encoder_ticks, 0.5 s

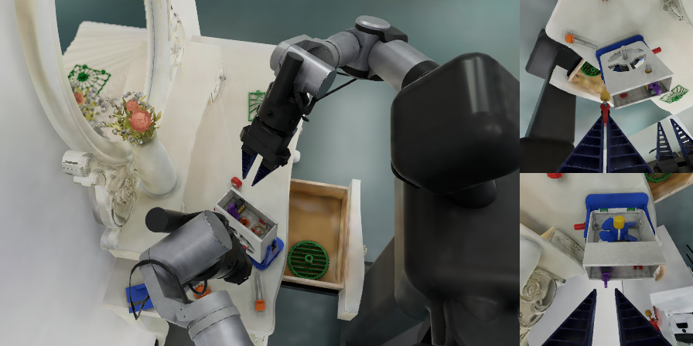R joints -41 -63 14 -129 -79 83 91, 368 -127 270, 28 40 -87, -85 53 -4, 26. L joints -99 59 -73 -89 123 80 -2, 360 53 295, -16 -34 -93, 65 -74 16, 6. Camera 280 334 1124, 7 -49 -87, -99 -14 0
1578,1332,2213,581,1144,2989,3084,26,926,2723,1214,1041,3444,2960,2025,6

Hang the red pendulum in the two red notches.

1578,1332,2213,581,1144,2989,3084,25,970,2617,1228,1091,3466,2900,1841,0
